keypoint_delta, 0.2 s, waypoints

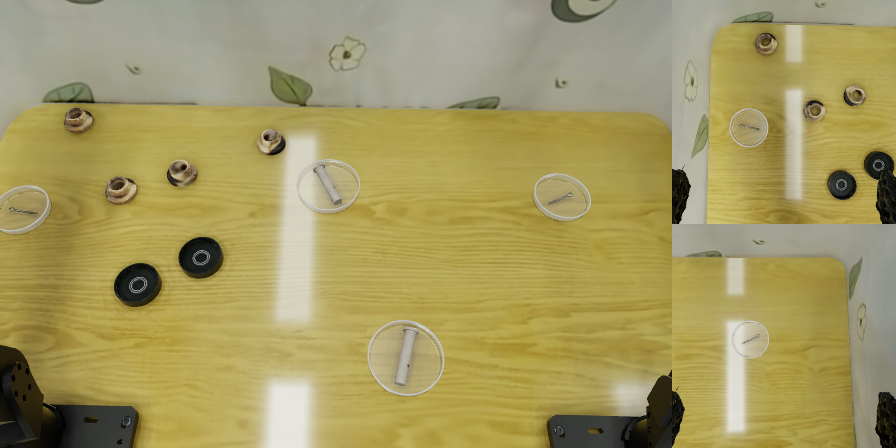R 364 250 349, 0 88 48, 100 2 -3, 94. L -352 259 366, 0 90 45, 100 1 -1, 94. Camera 564, 0 84 54, 100 0 0

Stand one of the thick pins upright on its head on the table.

R496502500508499500490497503 L502502498489500501511500501
